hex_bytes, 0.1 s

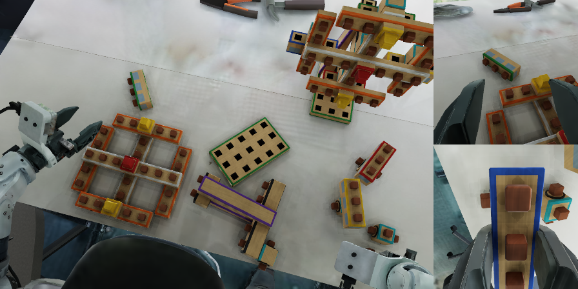R 296 614 14, 19 96 20, 34 -26 90, 31. L -250 543 278, 51 31 80, 85 -1 -53, 56. Camera 687, 0 92 38, 100 0 0

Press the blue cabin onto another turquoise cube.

80A80A802800800800FFF80080080080080080053D
